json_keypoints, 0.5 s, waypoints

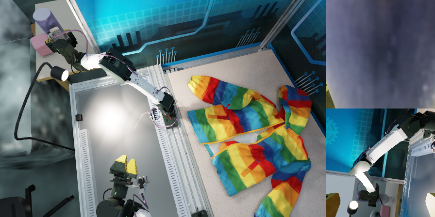R -236 78 200, 47 88 -2, 14 -10 -98, 92. L -472 805 187, -33 94 1, 94 33 2, 84. Camera -119 -15 922, 10 35 -93, 96 -27 0
{"right": {"points": [-292.3, -28.1, 202.2, -244.1, 83.6, 254.8, -228.1, 72.2, 144.3]}, "left": {"points": [-432.6, 691.6, 186.5, -423.1, 822.0, 188.2, -521.2, 787.8, 186.6]}}

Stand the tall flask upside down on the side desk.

{"right": {"points": [-292.5, -27.9, 202.8, -244.1, 83.9, 255.2, -228.0, 71.9, 144.0]}, "left": {"points": [-434.1, 689.4, 159.4, -442.3, 813.1, 158.6, -501.3, 793.5, 157.1]}}
